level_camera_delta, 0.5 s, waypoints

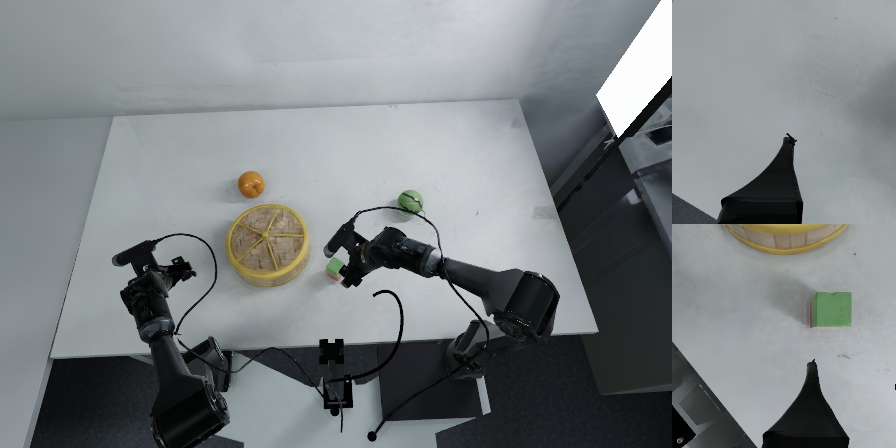R 28 918 367, -28 94 20, 58 0 81, 54. L -419 902 338, -26 85 46, 87 0 49, 75. Camera 1053, -1 89 46, 100 1 0

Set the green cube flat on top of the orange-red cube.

done
